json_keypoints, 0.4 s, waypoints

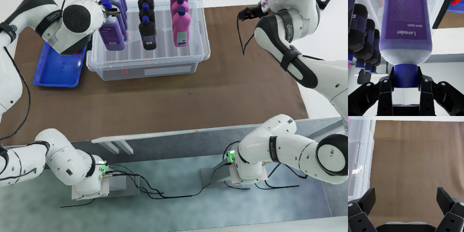R 479 -405 377, 50 4 -87, 3 -100 -2, 88. L 525 200 423, 75 2 -66, 1 100 3, 38. Camera -195 -29 1110, 35 -2 -94, -9 -100 -1
{"right": {"points": [418.9, -409.3, 480.8, 477.0, -351.1, 378.3, 480.6, -458.6, 375.7]}, "left": {"points": [435.2, 197.6, 502.5, 525.1, 228.6, 423.8, 524.8, 170.6, 422.0]}}

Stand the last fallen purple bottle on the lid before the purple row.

{"right": {"points": [417.3, -408.9, 479.8, 477.1, -350.7, 378.2, 480.6, -458.2, 375.6]}, "left": {"points": [435.0, 197.0, 500.9, 524.7, 208.1, 421.4, 524.9, 187.9, 421.3]}}
